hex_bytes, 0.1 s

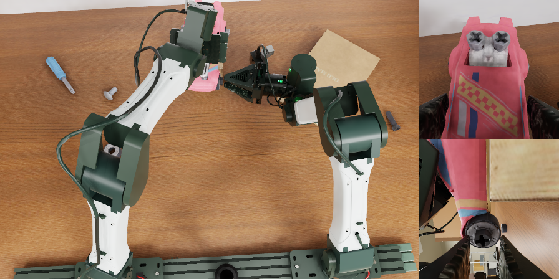R 39 792 438, -99 3 13, 3 100 -3, 33. L -29 741 525, 9 70 71, 99 -1 -12, 86. Camera 886, -1 94 33, 100 1 0

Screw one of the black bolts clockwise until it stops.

8017FB800802805582A218008008008008008002F6
